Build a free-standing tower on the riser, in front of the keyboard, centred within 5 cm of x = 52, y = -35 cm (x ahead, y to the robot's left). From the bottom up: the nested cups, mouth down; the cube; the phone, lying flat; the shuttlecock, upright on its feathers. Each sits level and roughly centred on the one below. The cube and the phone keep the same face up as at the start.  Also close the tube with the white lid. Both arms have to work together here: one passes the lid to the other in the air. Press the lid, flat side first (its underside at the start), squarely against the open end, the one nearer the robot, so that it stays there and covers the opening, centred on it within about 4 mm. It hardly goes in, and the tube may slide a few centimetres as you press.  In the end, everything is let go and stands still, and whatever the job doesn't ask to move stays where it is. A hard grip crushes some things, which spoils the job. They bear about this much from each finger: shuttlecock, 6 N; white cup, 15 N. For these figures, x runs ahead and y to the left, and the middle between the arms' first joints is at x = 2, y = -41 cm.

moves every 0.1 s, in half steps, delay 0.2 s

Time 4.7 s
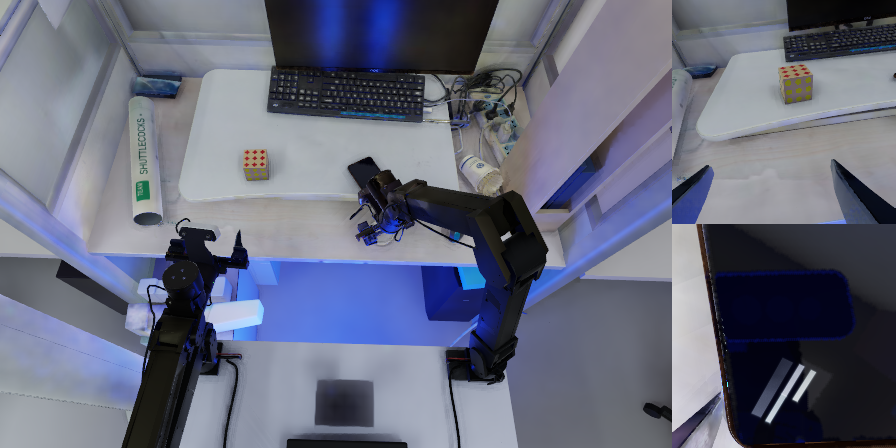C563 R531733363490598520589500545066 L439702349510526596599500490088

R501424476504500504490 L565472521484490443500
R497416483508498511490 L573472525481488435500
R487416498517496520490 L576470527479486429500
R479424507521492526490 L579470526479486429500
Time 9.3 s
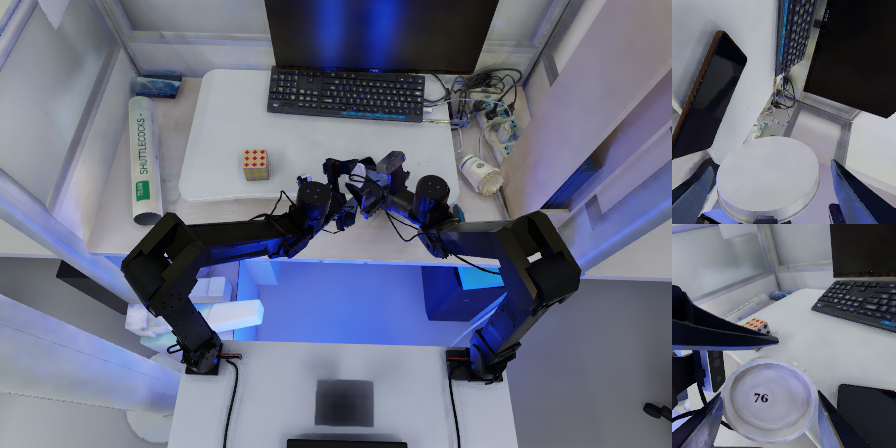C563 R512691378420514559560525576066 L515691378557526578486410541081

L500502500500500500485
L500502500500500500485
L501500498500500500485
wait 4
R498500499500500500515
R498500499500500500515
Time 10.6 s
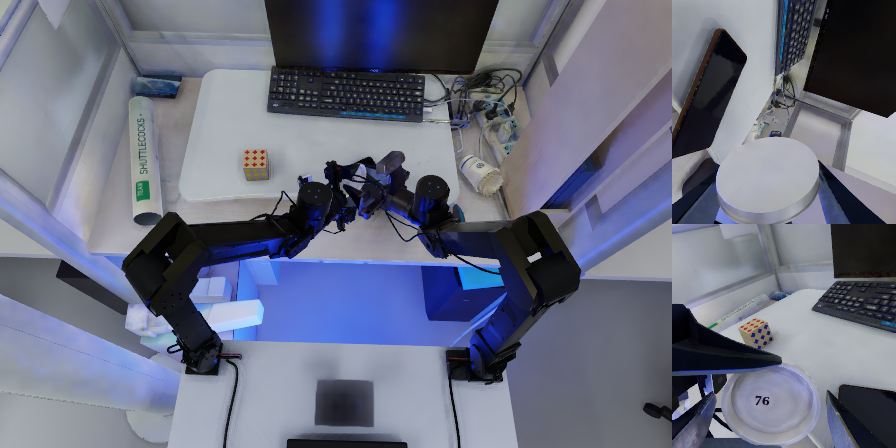C563 R512691378420514558560525576079 L516691378557526578486410541066

hold
R516500490 L479504498499500502490
R533498478 L459506493499500506490
R556500477495502493494 L431510486497504514490
R570502481489504486494 L415514478498508521490
R589514493482506473500 L390524470497512534490
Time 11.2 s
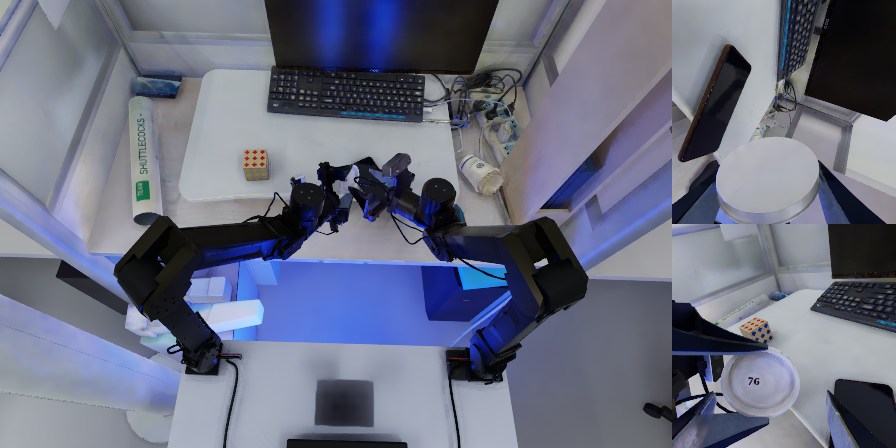C563 R516690376420514559560525576078 L510692377555528578488410541066

R599526498474506463500 L374532466496516545490
R606534515468508453500 L367540463493518555490
R607538527462510446500 L365546457490520560490
R607544531460510442500 L366548456489522562490
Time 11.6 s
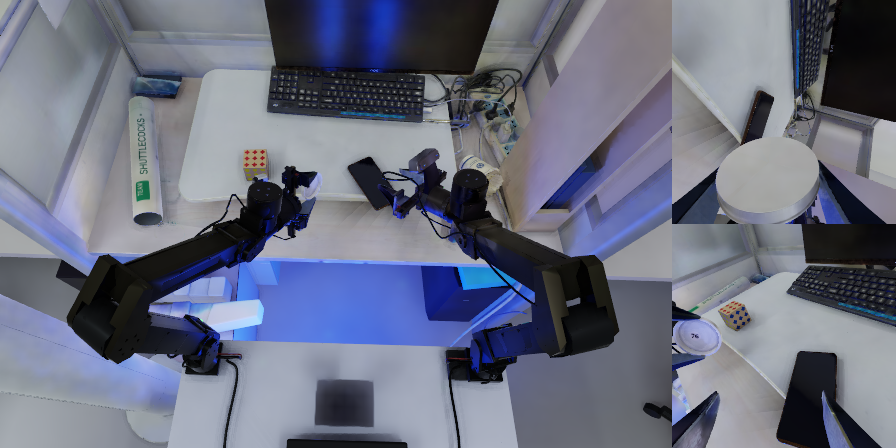C563 R536689377430535562570520569074 L484695372551543575512410543065

R611546533458510441500 L364550455489522562490
R612546531458510441500 L364548455490524560490
R613542529460512442500 L366542456490524560490
R614540527460512442500 L367538457491524558490
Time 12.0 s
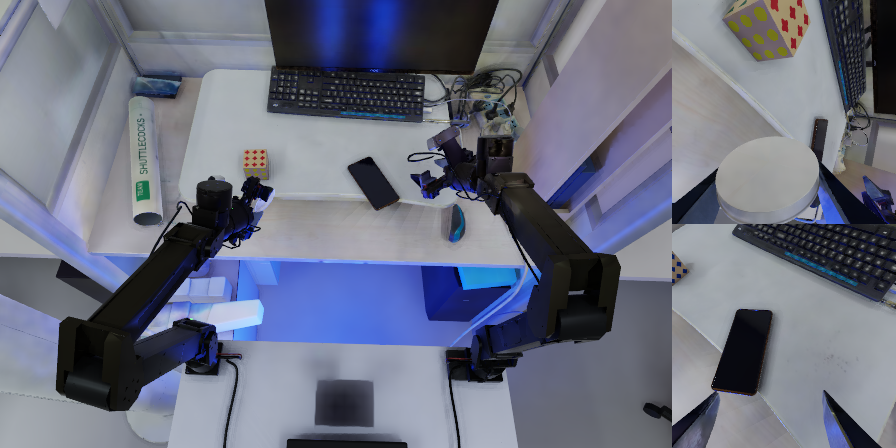C563 R556693387453569555580507559074 L456703365537564568547424545065

R614536527459512444500 L367536458491524558490
R601532521462510450500 L366536460491526558490
R589528515466510456500 L366534460493526559490
R567522509472506466500 L367532463493526559490
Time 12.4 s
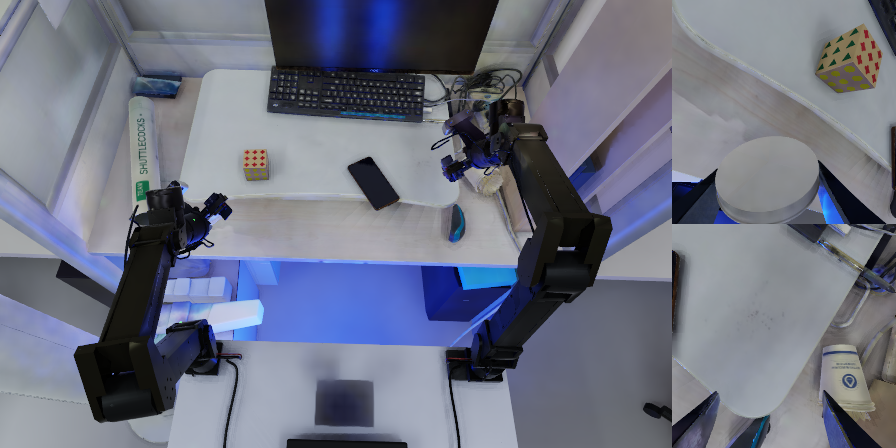C563 R577698395485590541585490552074 L429709358517578561575450543065

R552518503478506473500 L366532465492524556490
R528514494485502486500 L379530469492522552490
R512510490490500493500 L392524475495520547490
R503506490494500499500 L419518482497516537490
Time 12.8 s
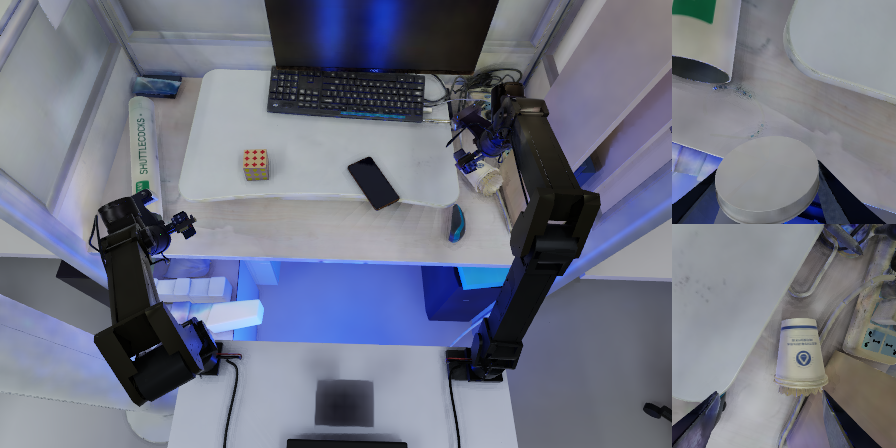C563 R586700398501595532584482551074 L407714351499583556590477536065

R502506492 L437514487497512528490
R502506492 L469506496499508515490
R502506492 L487502498500504504490
R501506494
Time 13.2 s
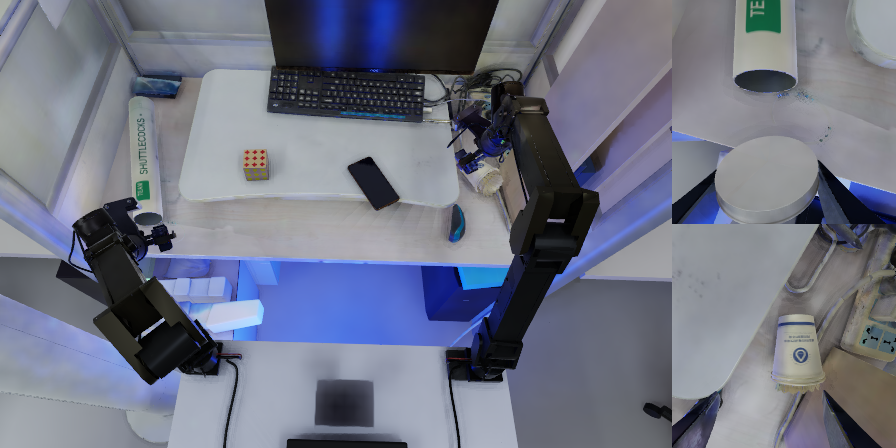C563 R587700398502595531584482551074 L391717348485582555596499529066

R500504496
L504502502
L504502500
L504502502
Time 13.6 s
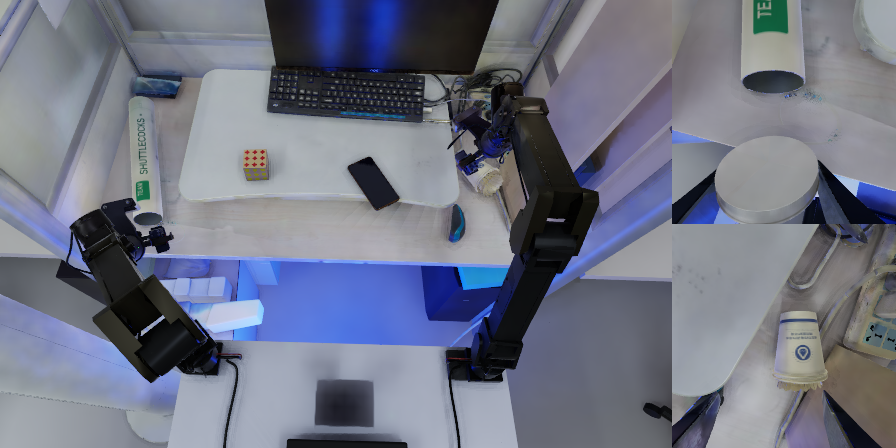C563 R587701397502596529584483551074 L391717348484582555596499528066

hold
hold
hold
hold
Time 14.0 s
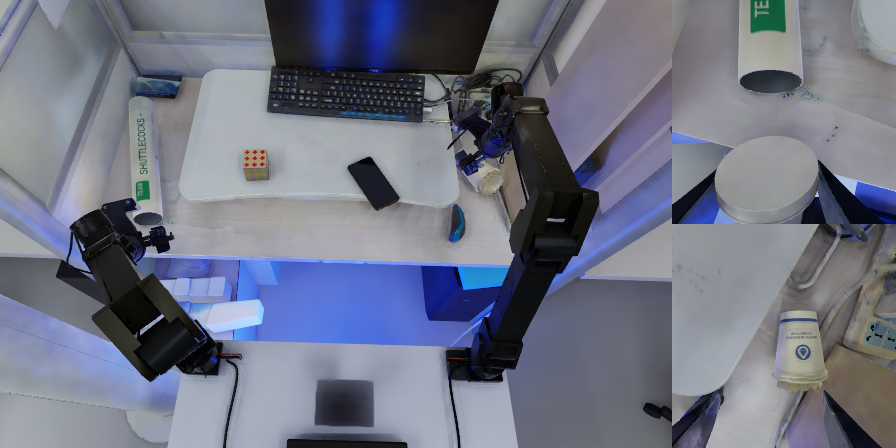C563 R587701397502596529584483551074 L391718348485582555596498528066

L499504506492500498490
L496508512484500496490
L490512520470500494490
L488516523460498491490
L488522528451498487490
L488528528446496487490
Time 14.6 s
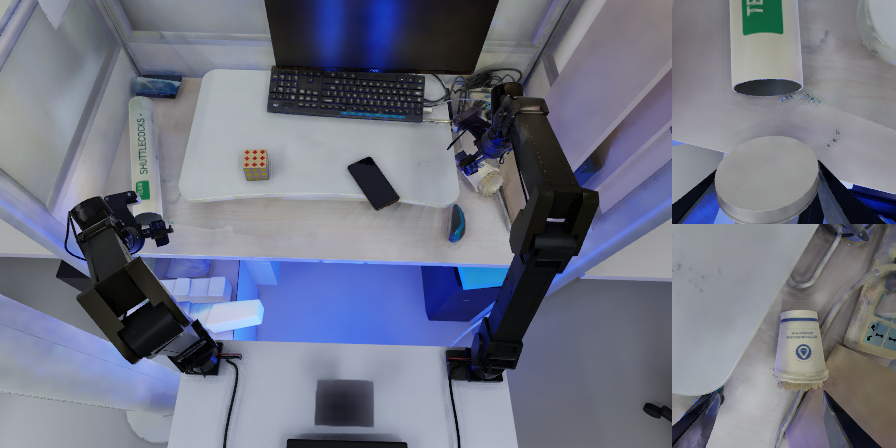C563 R587701397502596529584483551074 L390719352489589545596498526066

L490528524452496489490
L491526518458498490490
L492520512470498494490
L496518509479498496490
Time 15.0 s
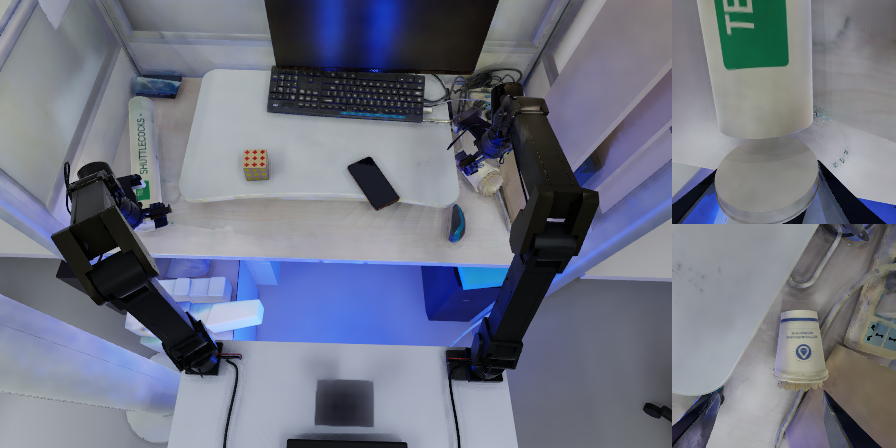C563 R587701397502596529584483551074 L387724360498599515596498526066

L499512502489498499490
L497508501493498501490
L496504498
L499502497
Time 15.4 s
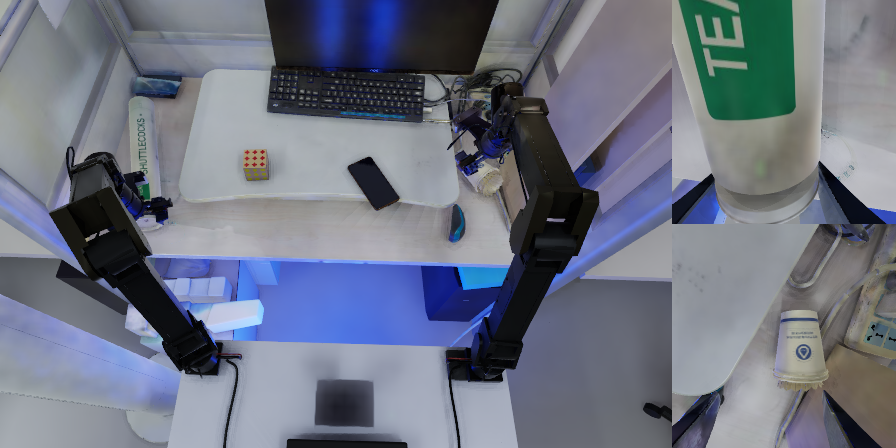C563 R587701397502596529584483551074 L387727362500600508596498527066

L501500494
L499498493
L498498495
L498498495
L500498496
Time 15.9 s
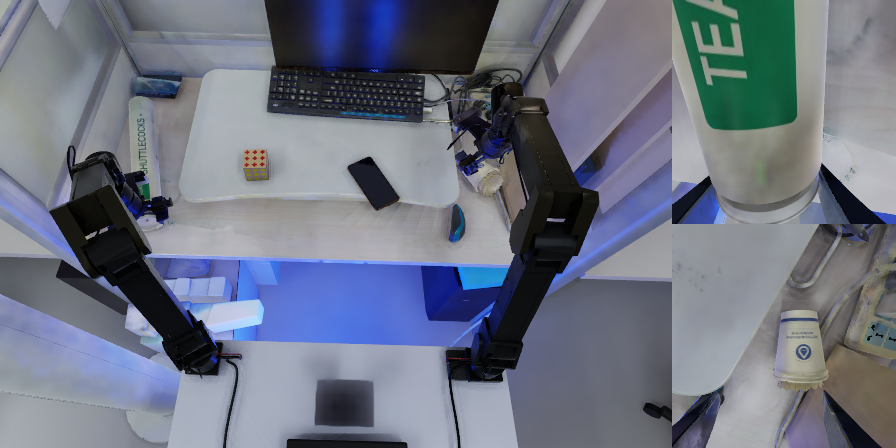C563 R587701397502596529584483551074 L387727362500600507596498527066

hold
hold
hold
hold
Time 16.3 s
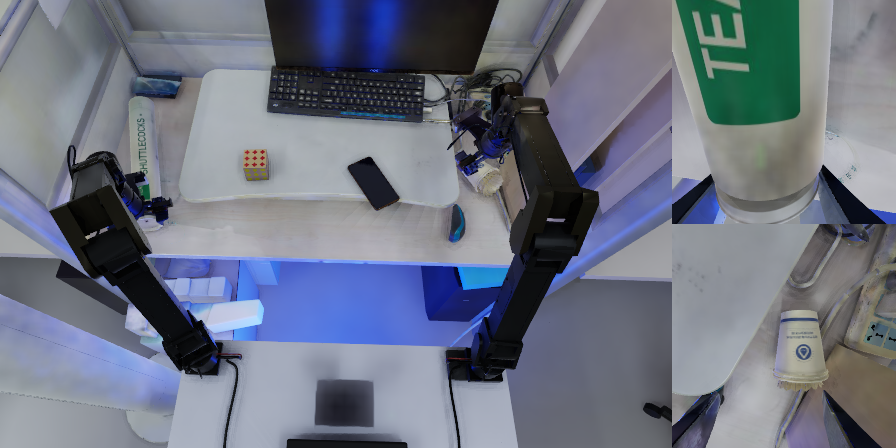C563 R587701397502596529584483551074 L387727362499600506596499527066

L499500502
L500500504
L498500508
L496502512
L496504512
L497506510
L497504510
L496504512
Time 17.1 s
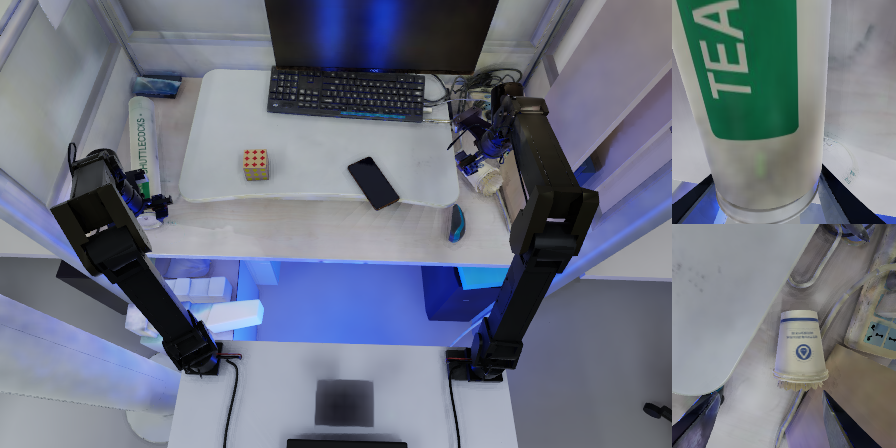C563 R587701397502596529584483551074 L386727364499600506596499527066

L497504510
L498504508
L499502506
L498504508
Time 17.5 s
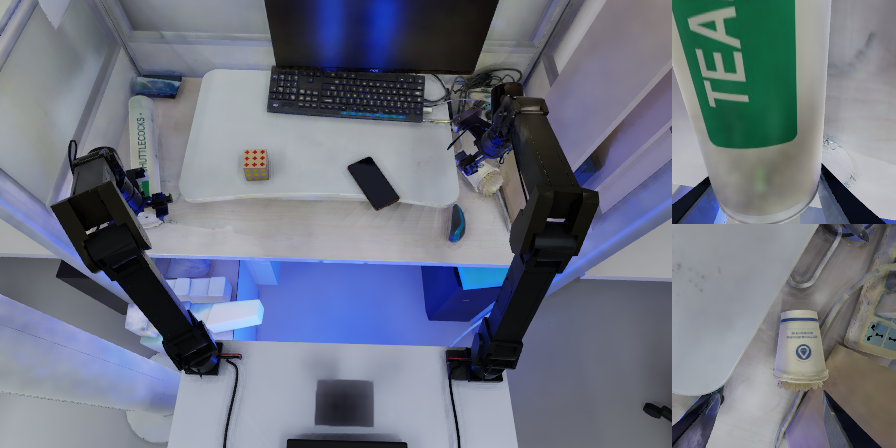C563 R587701397502596529584483551074 L386727365499600505596499527066

L499504506
L498502504
L498502504
L498504504
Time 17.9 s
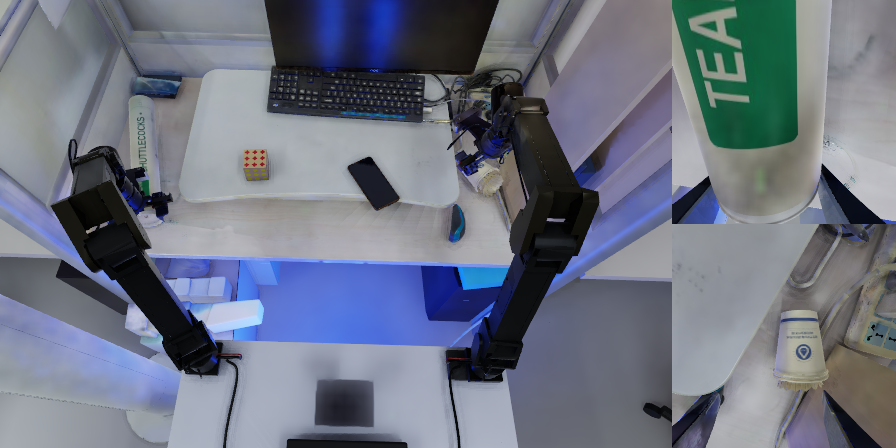C563 R587701397502596529584483551074 L386727365499600505596499528066

L498502504
L498502504
L498502504
L498502504
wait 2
L499502502502500501514
L499502502502500501513
L500502500502500501510
L506496492
L506496492
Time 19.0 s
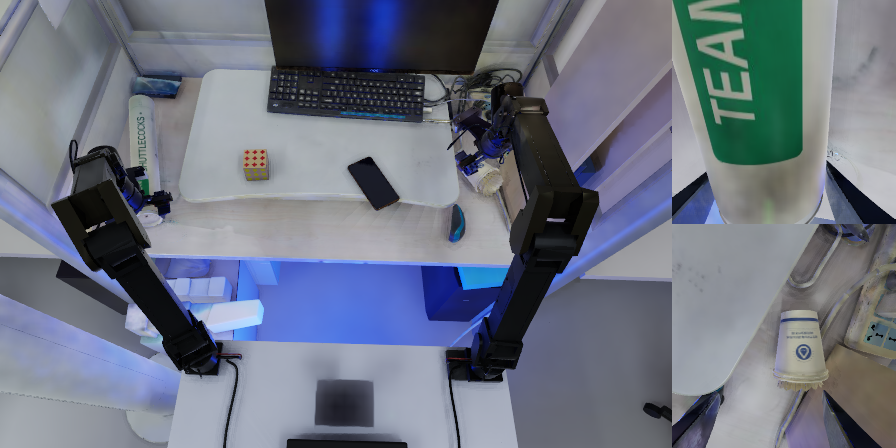C563 R587701397502596529584483551074 L385728366498600507596500527077

L504494496
L504488493
L504482491
L504474487504500500500
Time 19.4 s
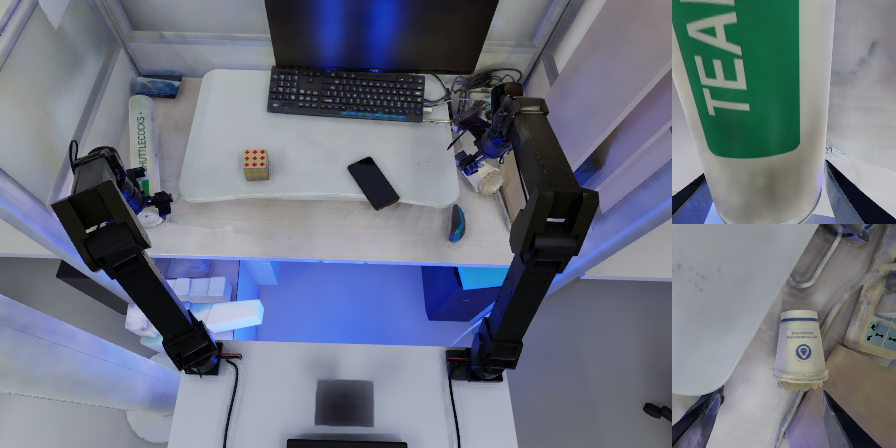C563 R587701397502596529584483551074 L386728365499600506596500527077

L506468483506500501500
L505462476518500504500
L507460472528500507500
L504460473541500512500
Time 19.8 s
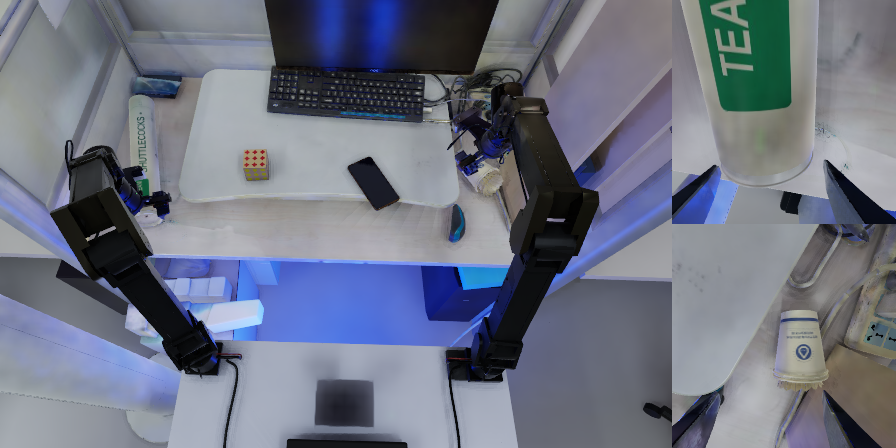C563 R587701397502596529584483551074 L387723363498600510596499528077

L504462479550502516500
L501466485550502516500
L498468490548502515500
L498476495538502512500
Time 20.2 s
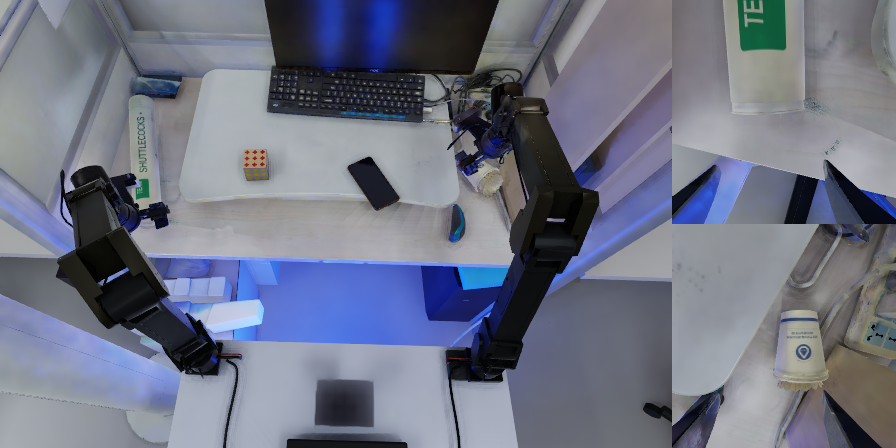C563 R587701397502596529584483551074 L389715355490592537596499529077

L499480497530502511500
L496486503517502506500
L495492506510502503500
L495496506
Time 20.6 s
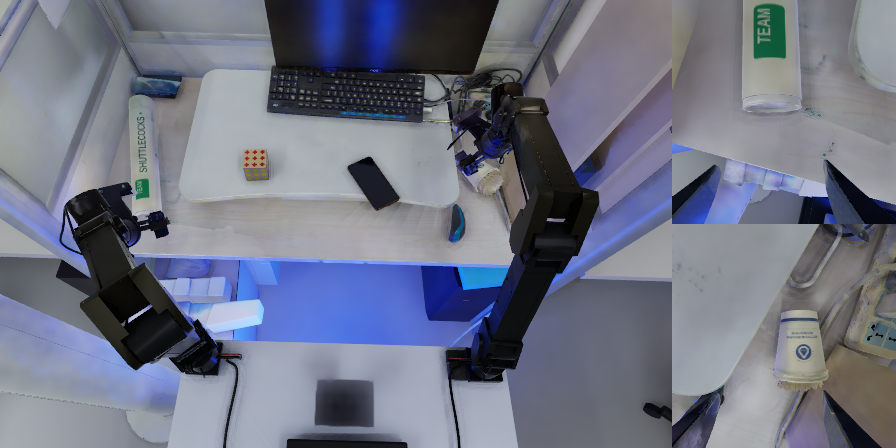C563 R587701397502596529584483551074 L390713353486584552596498528077

L497498505
L497498505
L497498505
L498498504
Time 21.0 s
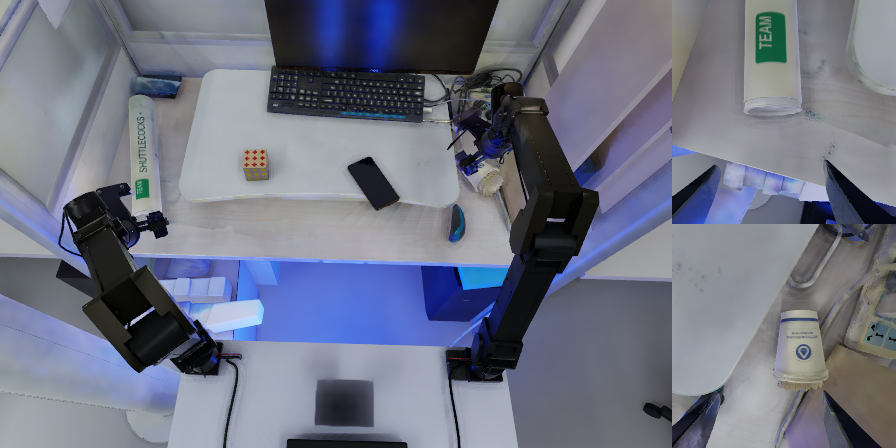C563 R587701397502596529584483551074 L389712354486583554596498528077

hold
hold
hold
R509514513494502495500 L516494512500502500500
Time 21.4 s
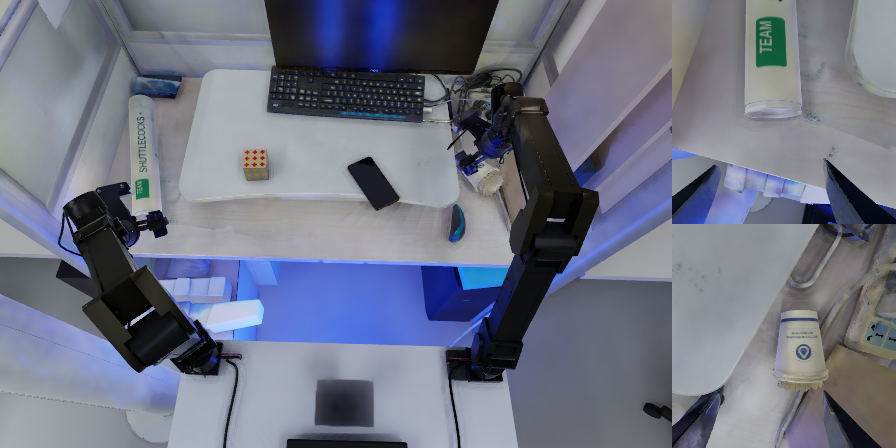C563 R587701397502596529584483551074 L389712354485582555596498528077

R517530524485502490500 L532486525502504501500
R526546533478504487500 L555470543504506502500
R529550532474506485500 L568458556505504503500
R530544530476506486500 L590450571508506502500
R526540524478506487500 L600446577511506501500
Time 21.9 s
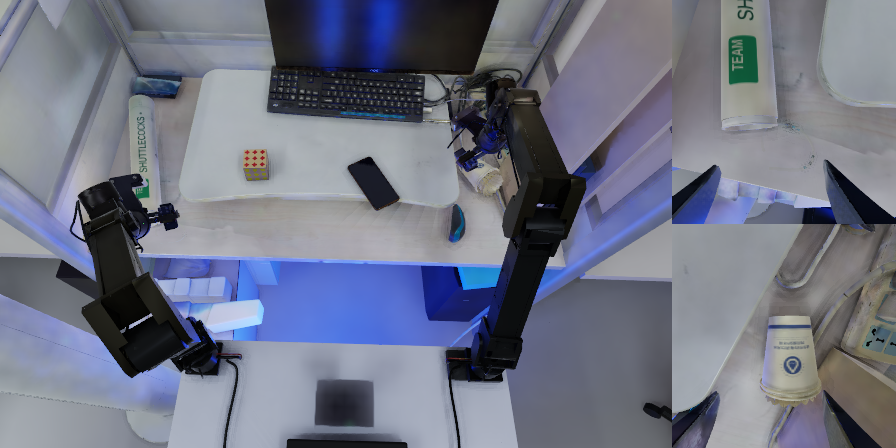C563 R590707403508598520584483551074 L397709360488581557598499522077

R515522510487504491500 L605442581511506501500
R508508497492502494500 L604444583508504502500
R502496496 L592450575508502502500
R501496498 L580456564508502502500
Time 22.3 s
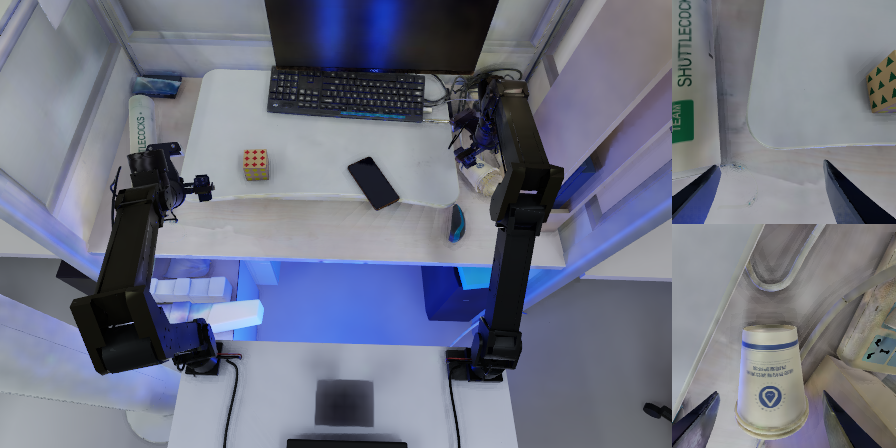C563 R594714407515599509584483551074 L420697378494576564599499512077

R501500498 L556466548
L542474537504500502500
L518486518
L504494506
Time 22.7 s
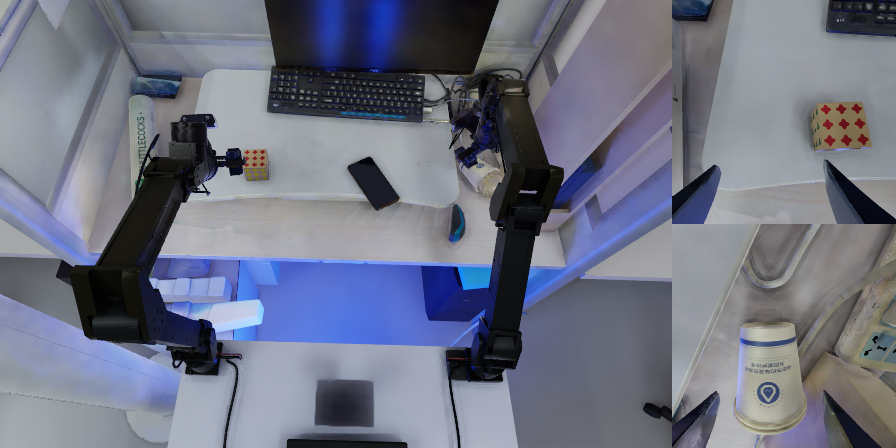C563 R594714407515598508584482551074 L434691389496574568600499508077

L494496499
L496496500
L496496500
L496496500
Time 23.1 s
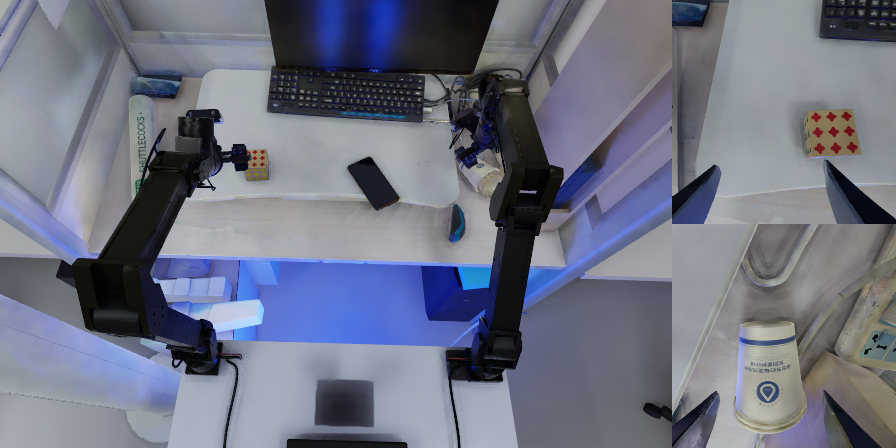C563 R594713407516598508584482551074 L435690390496574568600499507077

L496498498
hold
hold
hold
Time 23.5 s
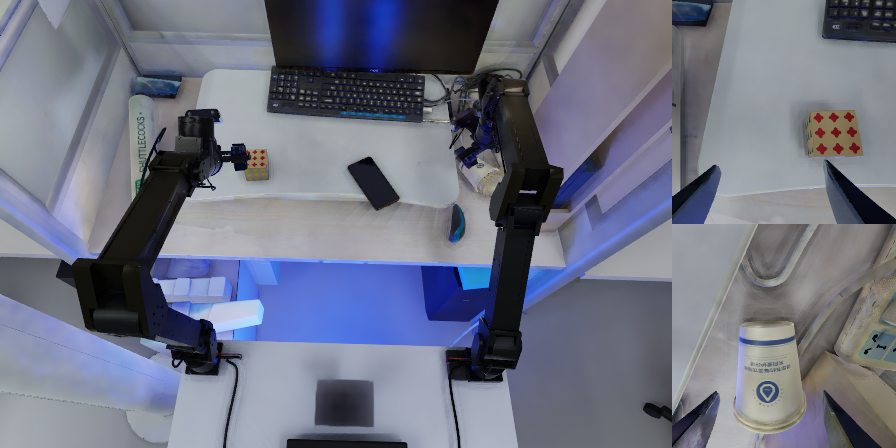C563 R594713407516598508584482551074 L434690390495574568600499509077

R501506498499500502500
R501514498496500503500
R500526500495500502500
R500532500492500503500
R503538499490502502500
R504540500488502501500
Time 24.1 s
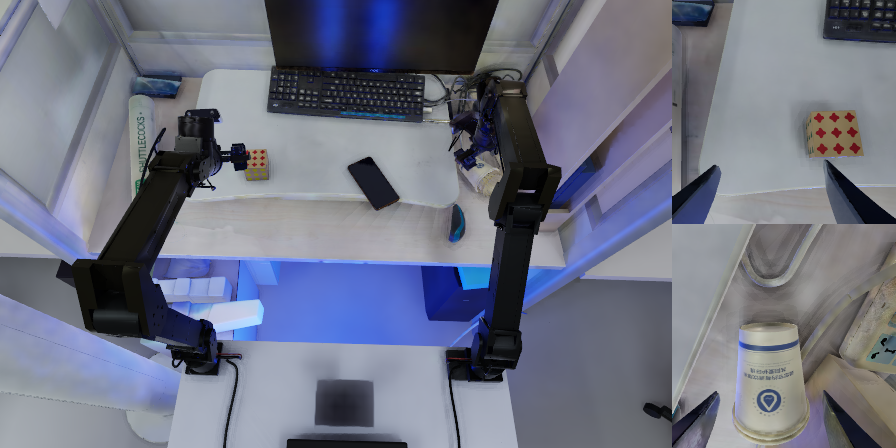C563 R595717407516599505584484552074 L434690390494573568600499509077

R505538498491502500500
R504532497492502498500
R504520500
R503518499496502500500
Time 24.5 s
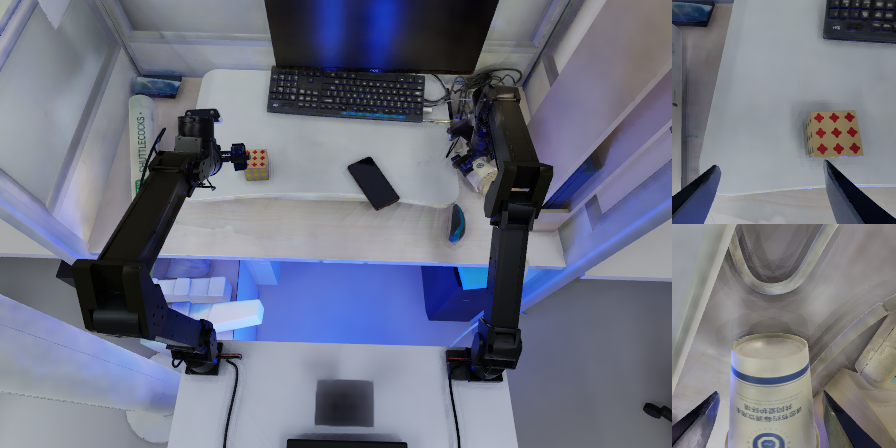C563 R595724407516599499585487552074 L434690390494573568600499509077

R501508498
hold
hold
hold
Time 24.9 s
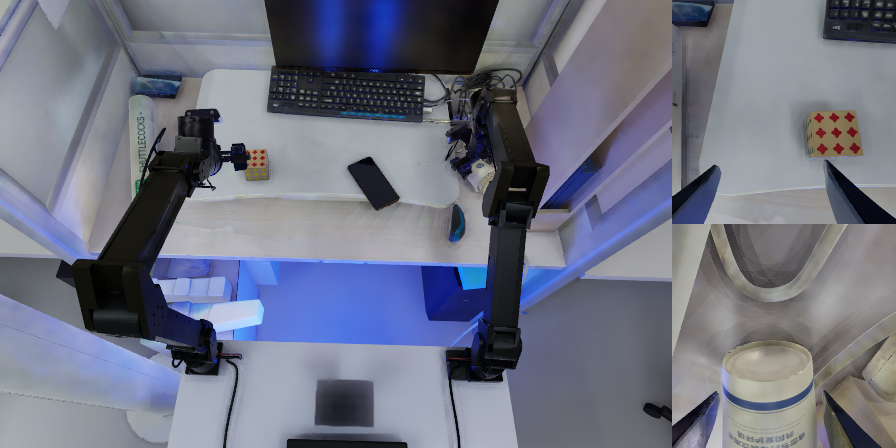C563 R595727407516599497585488551074 L434690390494573568600499509077

hold
R500498500500500500495
R500498500500500500495
R500500500500500500494
R500500500500500500494
R500500500500500500494
